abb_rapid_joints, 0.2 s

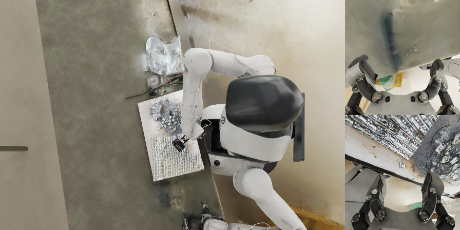R joints 27 -92 -33 -105 45 39 45, 254 35 74, -1 -1 -100, 76 -65 0, 91. L joints 160 -51 -156 -133 17 -8 -74, 143 482 106, 18 -1 -98, -4 -100 0, 120. Camera 326 157 1356, 3 -16 -99, -99 -12 -1
T_ROB_R: MoveAbsJ [27.2,-91.7,-32.8,-105.5,44.8,38.8,45.5], vmax, fine, tool0;
T_ROB_R: g_MoveTo 91.1;
T_ROB_L: MoveAbsJ [160.1,-50.6,-155.6,-133.0,16.9,-8.0,-73.8], vmax, fine, tool0;
T_ROB_L: g_MoveTo 120.2;

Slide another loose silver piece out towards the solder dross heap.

T_ROB_R: MoveAbsJ [31.8,-86.4,-33.4,-110.6,42.8,37.9,44.6], vmax, fine, tool0;
T_ROB_R: g_MoveTo 92.4;
